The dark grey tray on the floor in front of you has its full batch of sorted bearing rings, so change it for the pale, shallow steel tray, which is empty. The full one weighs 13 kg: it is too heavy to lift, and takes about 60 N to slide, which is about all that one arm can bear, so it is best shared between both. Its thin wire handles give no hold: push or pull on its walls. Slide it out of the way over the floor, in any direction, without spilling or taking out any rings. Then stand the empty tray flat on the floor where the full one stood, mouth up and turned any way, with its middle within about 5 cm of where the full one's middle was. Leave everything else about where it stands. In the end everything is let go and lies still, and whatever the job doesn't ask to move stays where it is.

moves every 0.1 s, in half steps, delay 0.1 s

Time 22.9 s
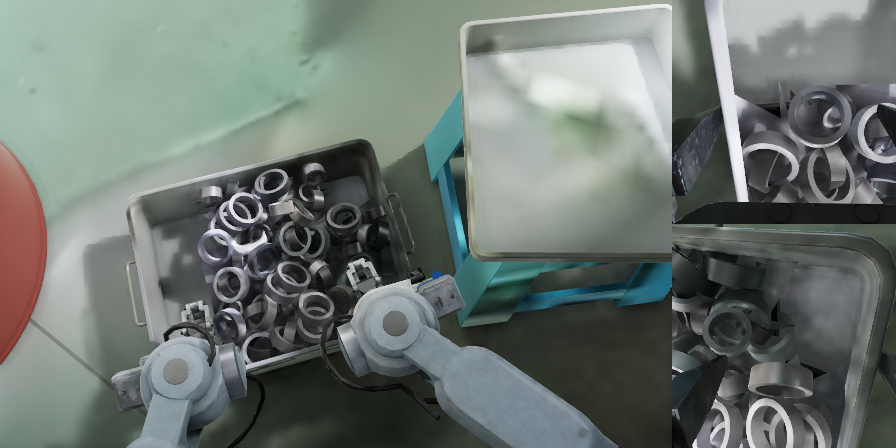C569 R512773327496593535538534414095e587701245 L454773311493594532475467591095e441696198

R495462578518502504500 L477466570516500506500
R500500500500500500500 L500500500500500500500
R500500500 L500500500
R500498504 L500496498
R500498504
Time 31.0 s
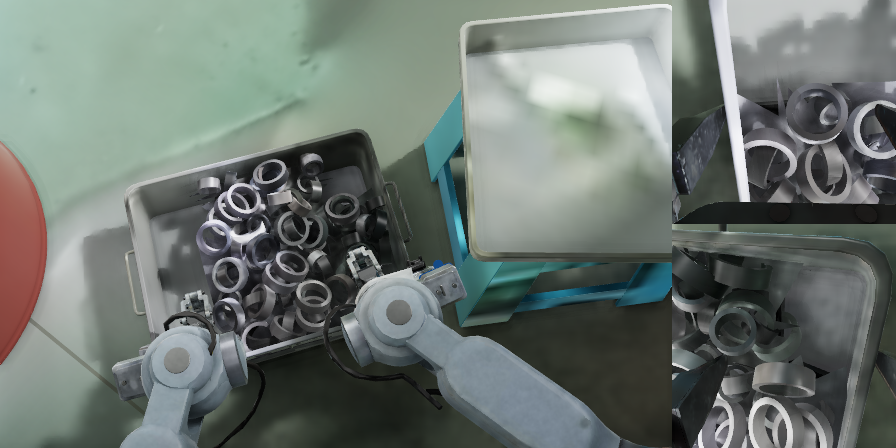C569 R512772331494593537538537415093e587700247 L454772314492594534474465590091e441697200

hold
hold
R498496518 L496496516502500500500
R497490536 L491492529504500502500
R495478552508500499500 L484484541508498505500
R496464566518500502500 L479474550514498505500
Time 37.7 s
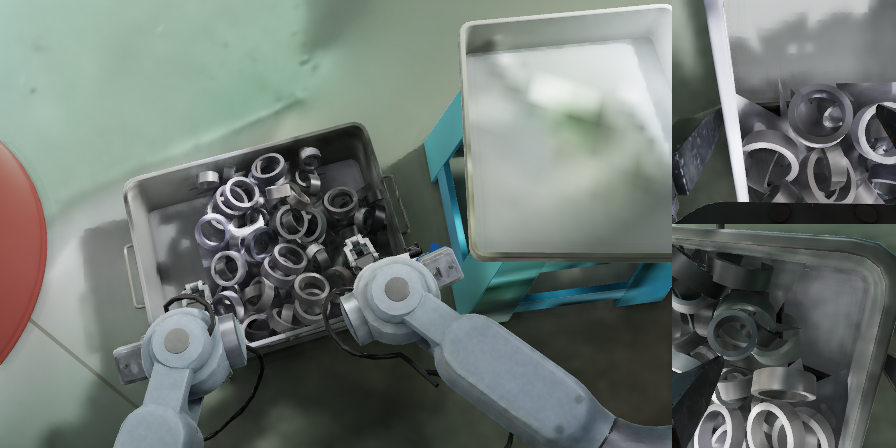C569 R512774335493594534540534415095e586700251 L455774315493595530473469591092e441698205

R502494500502500500495 L494496520
R500494502 L497496510
R500494504 L503498492
R500494504 L503498492
R498494504 L500500496
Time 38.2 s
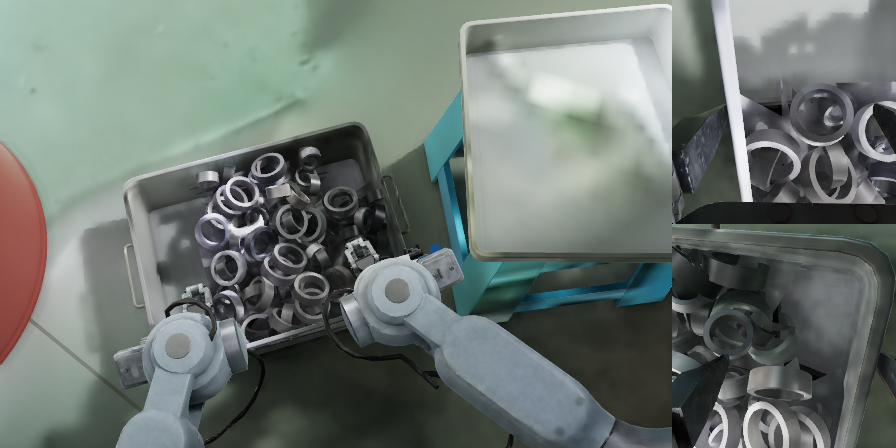C569 R512774334494594534540534415091e586700251 L454773316493594532474467591090e442698204

R498494504
R500496504
R500496504
R496486518508500501500 L495490512506498503500
R495478532512500501500 L490480525510498503500
R494472542514500503500 L489476529510498503500
R495466550516500504500 L485472535512498505500
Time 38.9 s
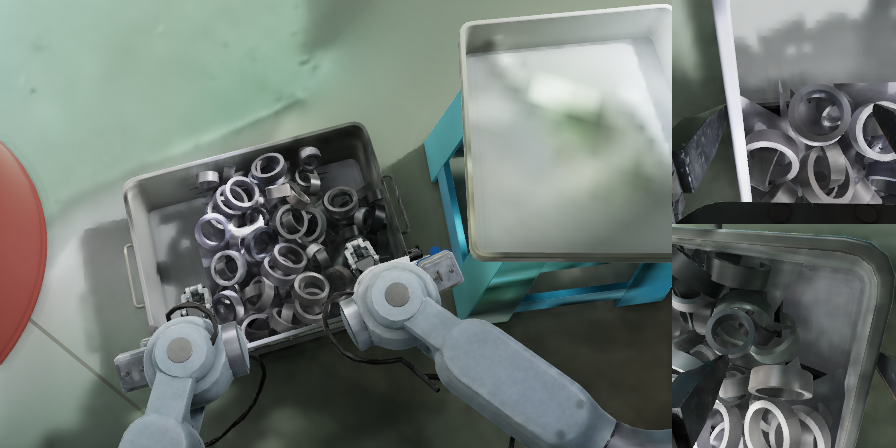C569 R512773335493593536540535415093e587700250 L454773317492594533474466590090e442698203

R489464567516500504500 L479470556514498505500
R484462585518500506506 L473470576514500505500
R480462601520502506500 L467468589516500506500
R500500500500500500500 L500500500500500500500
R500500500 L500500500500500500500
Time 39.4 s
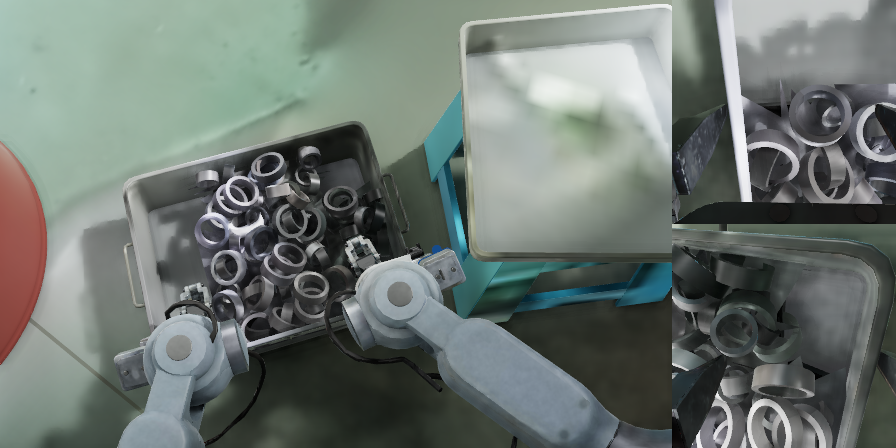C569 R512772335493593536540536416092e587700251 L454774314492594532473467590091e442698204

L497498512
hold
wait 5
R498488520506500501500 L492490517504500500500
R494476540510502501500 L487480535508500503500
R493464552514502503500 L480472540512498505500
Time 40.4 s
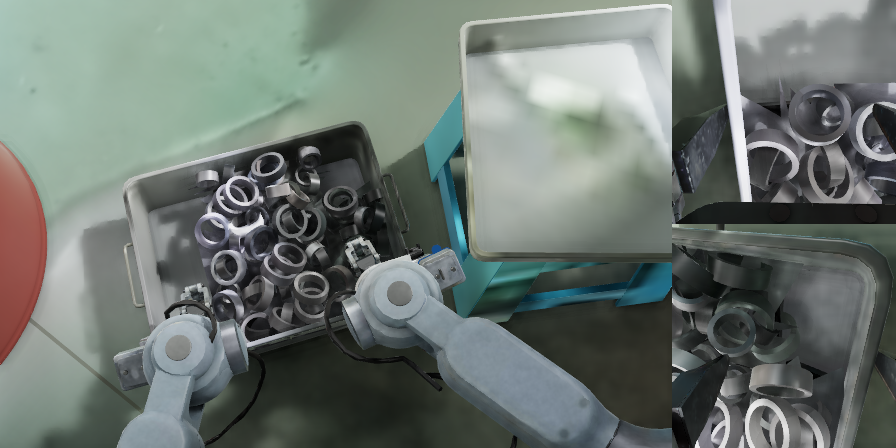C569 R512773335493593535540535416092e587699251 L454773317492594533473467590091e442698204

R490454565520502504500 L477464550516498506500
R489450569520502504500 L475462554516500506500
R487448575522500504500 L472460560518500506500
R487448577522500506500 L472460562518498506500
R485450577520502506500 L470460561515498508500
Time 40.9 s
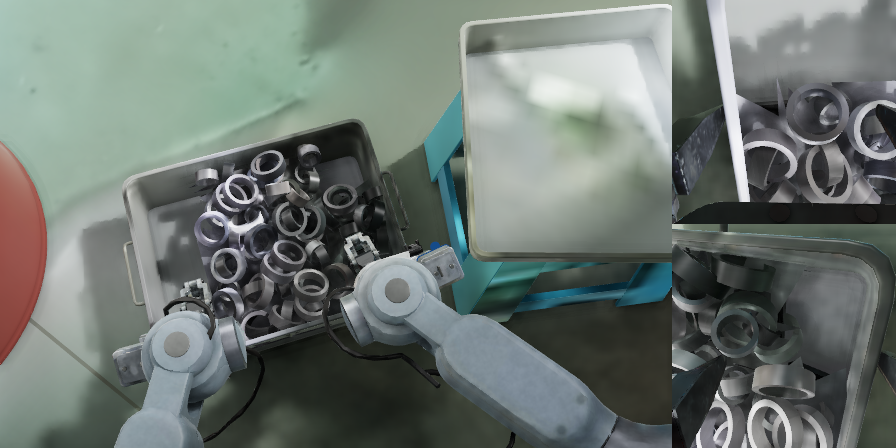C569 R511772337493592538541537416095e587699252 L454772319492594534474465590093e441698205

R485452575518502506500 L470462561513498507500
R485454571518502506500 L470464563513498507500
R500500500500500500500 L500500500500500500500
R500500500500500500500 L500500500
R502494498 L498496496
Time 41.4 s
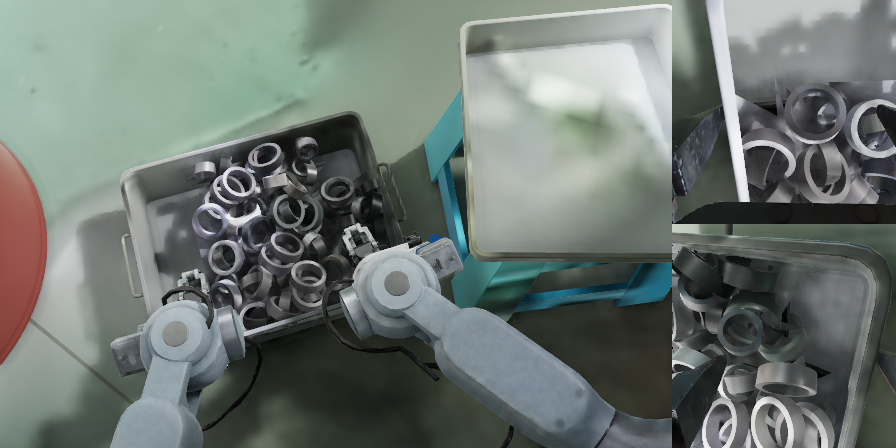C569 R511771339493592538540538417094e587699253 L453772321492594534474465590092e441698207

R502496498 L498496498
R500496500 L498496502e498500500
L498496504
L498496504
L498496504
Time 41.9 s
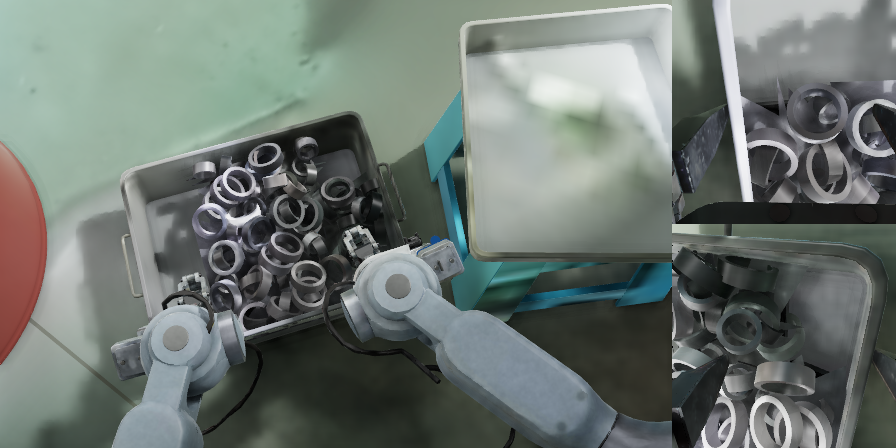C569 R511771339492592539540539417091e587699253 L453772321492593535474464590090e441698206

L498498502
hold
R496486518502500502500 L490486519504498502500
R493476535504498502500 L483476534508496503500
R491466547510500503500 L480468544512496505500
R490454561516502504500 L475458556515498508500
R490450565518502504500 L472454560517498508500
R487448571520500506500 L472452566518498506500
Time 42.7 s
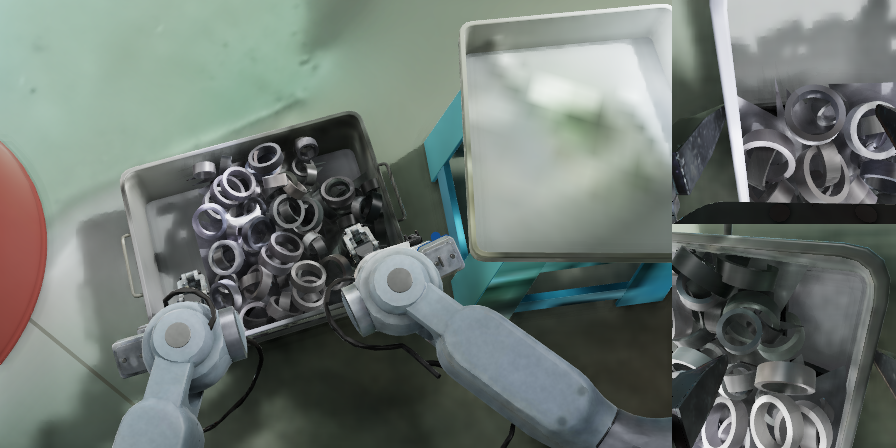C569 R511770340492592538540538417093e587699253 L452772322491593535473464589093e441698207

R487450571518500506500 L470454565518498506500
R500500500500500500500 L500500500500500500500
R500500500500500500500 L500500500
R502496498 L498496496
R500498496 L498496498
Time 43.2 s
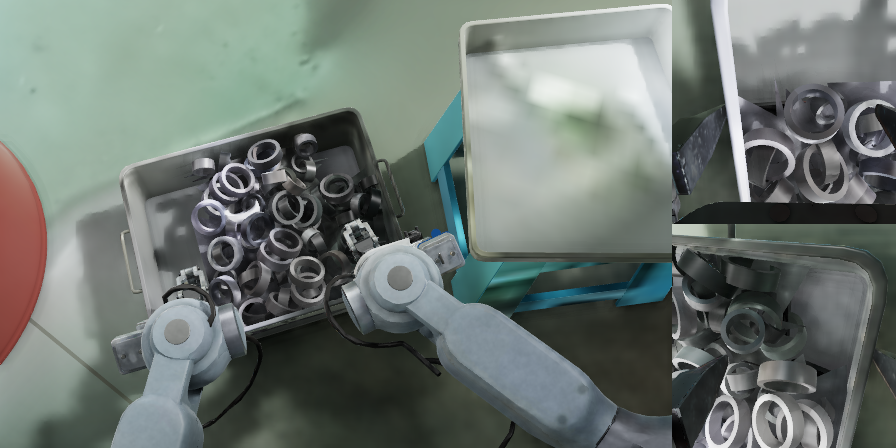C569 R511770341492592539540539417092e587699254 L452771322490593535473463589091e441698207

R498496498 Le498500498
R500500500
hold
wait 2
R498510496496498500500 L502508500498500500500
R497520492494498499500 L506516497496500498500
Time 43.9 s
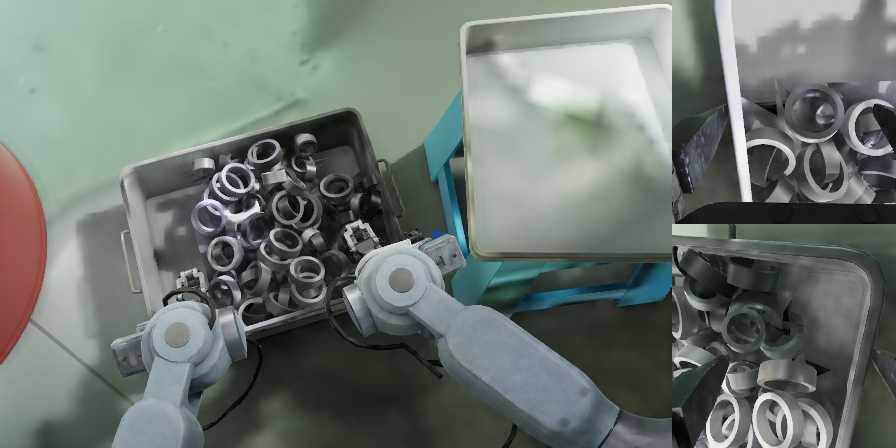C569 R511769341491592539540539417091e587699253 L452771322490593535473463589090e441698207

R496524498 L504518502
R494526501 L503516508
R500500500500500500500 L500500500
R500500500 L500500500
R500502496
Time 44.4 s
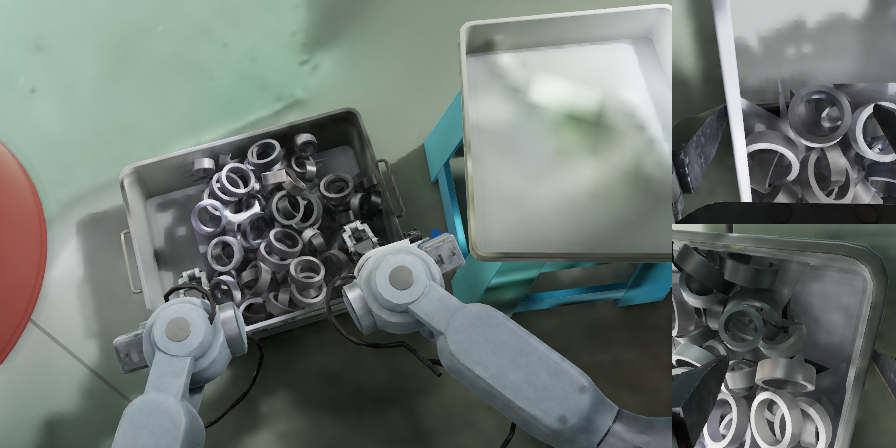C569 R510770341491592538540539417091e587699253 L453773323491594534473465590090e442699208

R502500496
R505492490
R503494490
R503500492
R501506492
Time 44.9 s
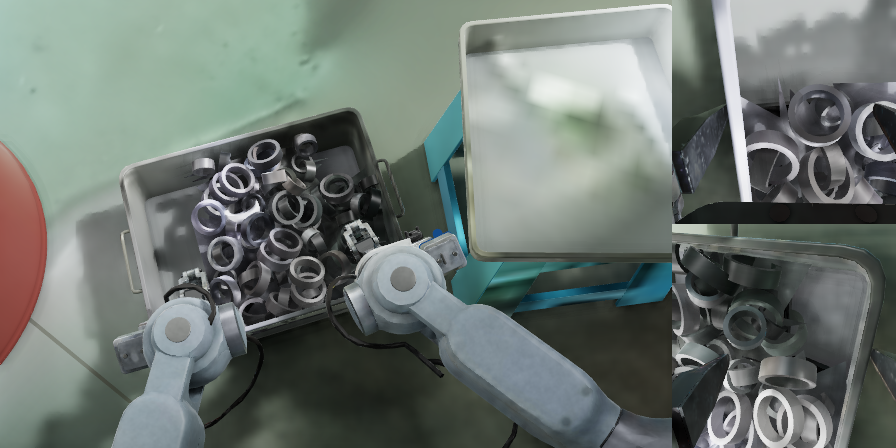C569 R511769340491592539540539417091e587699253 L453773323491594534473465590090e442699208

R501506492
R504508482494500497500 L503502490
R507512471492500497500 L506504480
R504524476494500499500 L506506484
R502538482 L507508493
R501534492494500497514 L501506506
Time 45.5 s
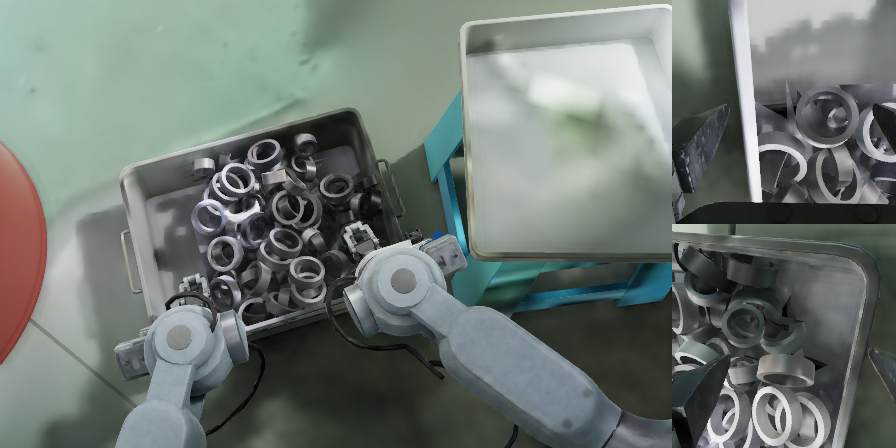C569 R511770340491592539540539417090e587699253 L453774321491593535473464589090e442699207

R496522502494498497500e494496522 L499504514
R492502517500498500496e498494526 L494490525502500500500
R496488526504500500490 L491480533508500503500
R497482530508502501491 L486470543512500503500
R496472544514502501494 L481460552516500506500
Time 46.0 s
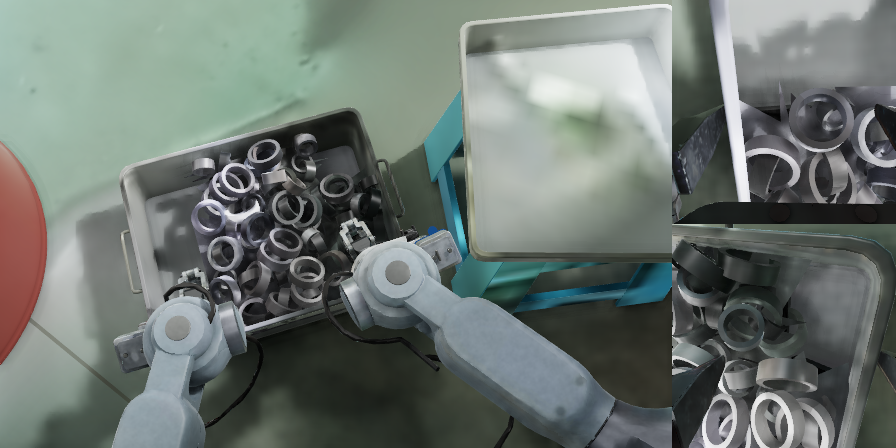C569 R510771341491592537540538417096e587698256 L452775323491594534473465590093e442699209

R493470550514500501494 L480458556516500506500
R493468556514500503494 L478456562518500506500
R492468560514500503504 L478456564518500506500
R490470561514502503500 L476456566516498506500
R490470561514502503500 L476458566516498506500
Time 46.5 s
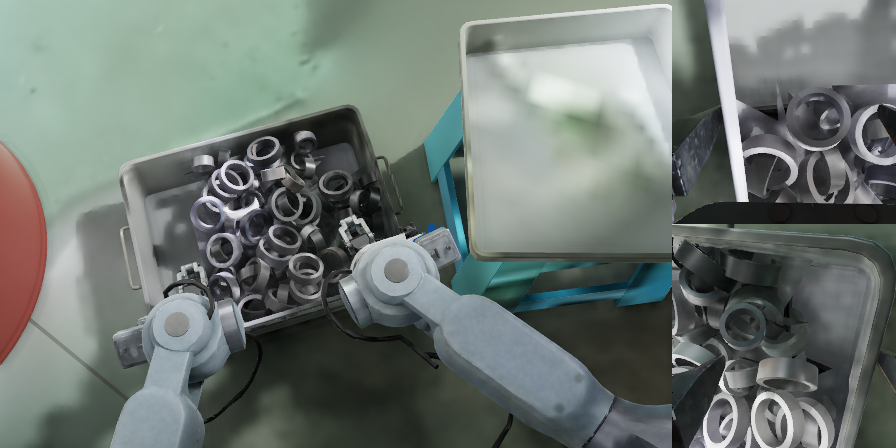C569 R509770342490592538541539417095e587698256 L452774324491593535473464589092e442699210

R500500500500500500500 L500500500500500500500
R500500500500500500500 L500500500
R495506512 L500494498
R500506502 L500494500
R503502492 L500494500
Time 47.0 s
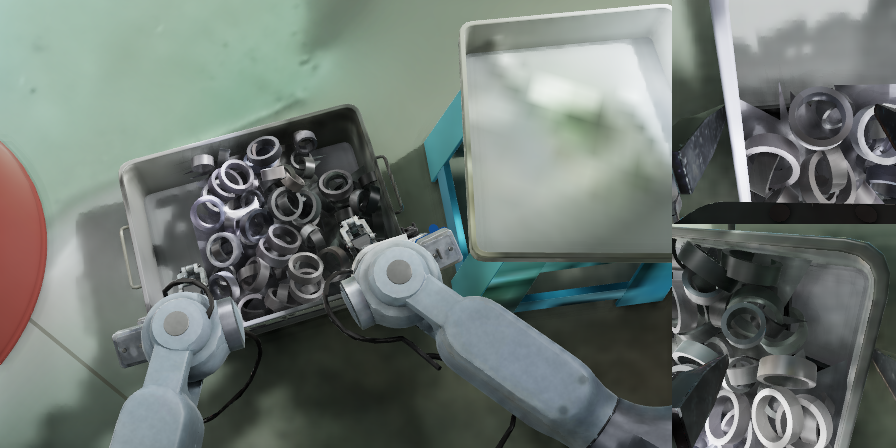C569 R509770342490592539540539417092e587698256 L452774324491593534473465589091e442699210

R503502492 L498496502
R501502494 L498496502
R501504494 L498496502
R501504494 L498496502
R504508484496500498500 L498496502
R508510475494500497500
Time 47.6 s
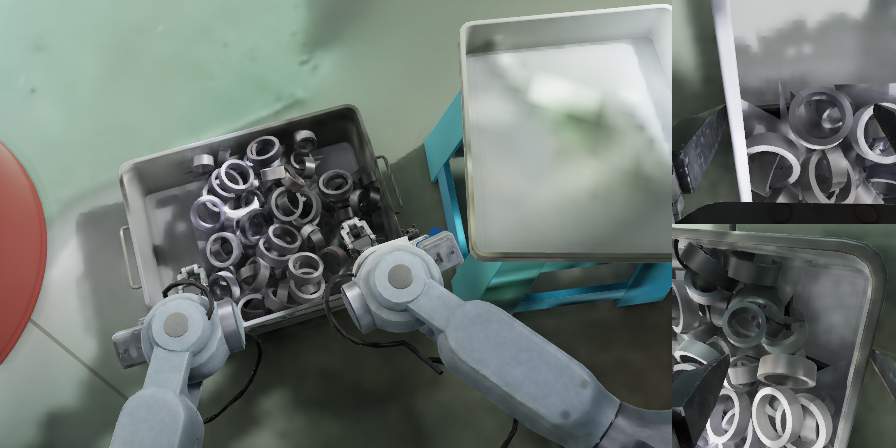C569 R510769342490591540540540418090e588698255 L452774324491593535473464589091e442699210

R506524480494500497500
R505538488494500497514 L500498502
R500532500
R497516510496500500496 L500498504
R494496524502502500491 L492488517506500503500
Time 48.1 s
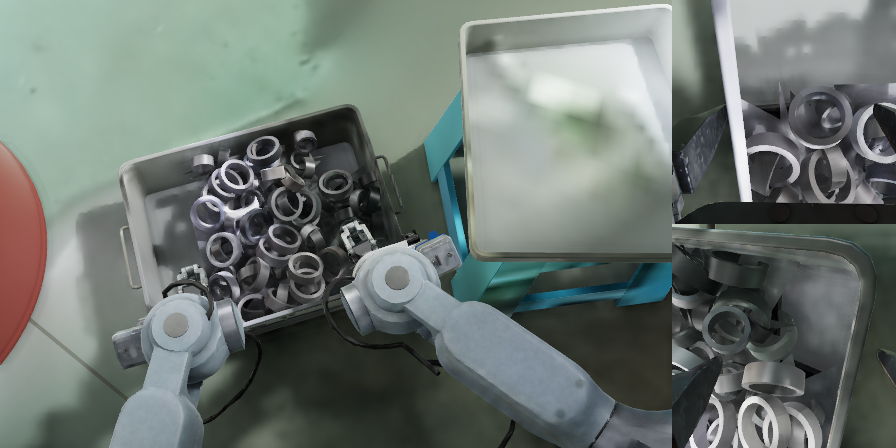C569 R510773342491592538541538417098e587699255 L452774324491593535473464589091e442699210

R495486530506502501492 L487478531510500503500
R492476537510500503500 L482468542514500505500
R489466547514500503500 L477460552516498506500
R489464553516500504500 L477458556518498506500
R486462559516500504506 L474456562518498506500
